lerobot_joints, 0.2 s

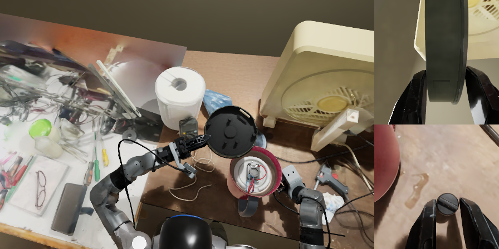R joints 7 -76 -24 -5 40 48 55, 258 -315 35, 53 33 -78, 51 -86 -1, 19. L joints -77 59 -45 -12 10 -13 -9, 314 -41 275, 37 -91 18, 24 -9 -97, 30. Camera 41 2 937, 43 3 -90, 5 -100 0
{"right_j1.pos": 6.7, "right_j2.pos": -76.0, "right_j3.pos": -23.8, "right_j4.pos": -5.0, "right_j5.pos": 39.9, "right_j6.pos": 47.9, "right_j7.pos": 55.2, "right_grip.pos": 23, "left_j1.pos": -76.5, "left_j2.pos": 58.9, "left_j3.pos": -45.1, "left_j4.pos": -12.2, "left_j5.pos": 9.7, "left_j6.pos": -13.0, "left_j7.pos": -8.8, "left_grip.pos": 36}

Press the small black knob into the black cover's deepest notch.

{"right_j1.pos": 15.5, "right_j2.pos": -72.4, "right_j3.pos": -41.6, "right_j4.pos": -10.4, "right_j5.pos": 42.5, "right_j6.pos": 52.0, "right_j7.pos": 55.5, "right_grip.pos": 0, "left_j1.pos": -71.8, "left_j2.pos": 53.7, "left_j3.pos": -45.6, "left_j4.pos": -5.3, "left_j5.pos": 10.8, "left_j6.pos": -24.2, "left_j7.pos": 1.1, "left_grip.pos": 0}
